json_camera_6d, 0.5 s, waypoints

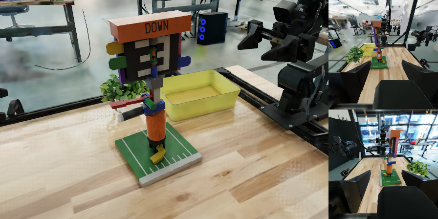R 203 -134 557, -87 43 -24, -44 -49 75, 72. L -251 -7 368, 87 -5 49, 45 49 -75, 71. Camera 452, 0 -83 -55
{"right": {"position": [0.203, -0.134, 0.557], "rotation": [-0.208, -0.759, -0.616, -0.445, -0.488, 0.751], "gripper": 0.072}, "left": {"position": [-0.251, -0.007, 0.368], "rotation": [0.201, -0.871, -0.448, 0.447, 0.488, -0.749], "gripper": 0.071}}

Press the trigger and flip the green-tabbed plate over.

{"done": true}
